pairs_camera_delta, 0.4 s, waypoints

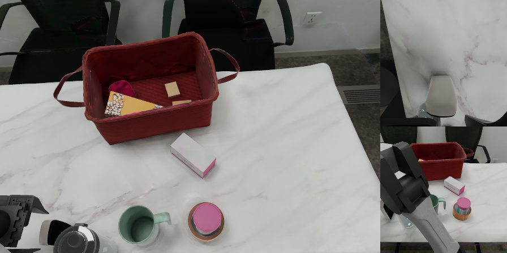R -330 229 587, -4 45 89, 1 -89 45, 72. Camera 765, -1 -47 -88

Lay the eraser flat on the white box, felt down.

position x=-4 y=+20 z=+40 rotation rx=-2.0 ry=+5.5 rz=-3.6 grip=-1
